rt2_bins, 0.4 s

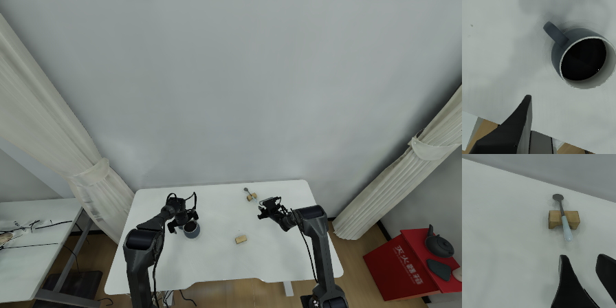R 477 -194 99, 73 33 -60, 42 -91 1, 33. L 376 238 154, -2 2 -100, 45 -89 -2, 100. Camera -43 17 1117, 68 -4 -73, -8 -100 -1

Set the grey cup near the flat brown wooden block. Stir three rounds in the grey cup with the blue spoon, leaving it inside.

0 137 131 118 133 120 129 173 135 126 117 129 128 133 0
